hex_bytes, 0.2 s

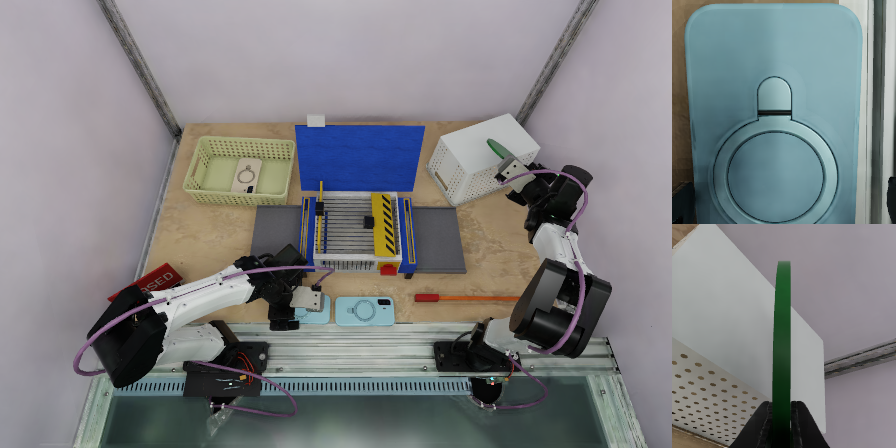R 435 730 581, -13 28 95, 53 -79 31, 6. L -111 922 278, 28 96 -2, -2 -2 -100, 86. Camera 949, -1 87 50, 100 1 0

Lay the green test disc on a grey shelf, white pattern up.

86379D75E85479E9BFFFF7FF80080480080080007C
